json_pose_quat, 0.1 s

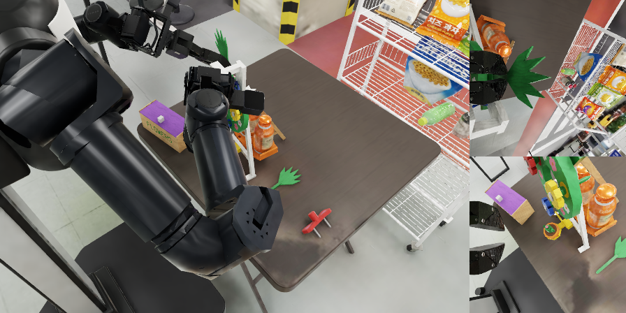R 305 -75 105, 8 35 -93, -62 -71 -32, 20. L 464 16 190, 70 -50 -51, -11 -78 62, 8. Camera -38 -644 820, 39 49 -78, 78 -63 0
{"right": {"position": [0.305, -0.075, 0.105], "rotation": [0.181, -0.925, 0.333, 0.021], "gripper": 0.020}, "left": {"position": [0.464, 0.016, 0.190], "rotation": [0.323, 0.865, 0.077, 0.377], "gripper": 0.008}}

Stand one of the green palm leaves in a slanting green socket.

{"right": {"rotation": [0.181, -0.925, 0.334, 0.021]}, "left": {"position": [0.463, 0.016, 0.189], "gripper": 0.018}}
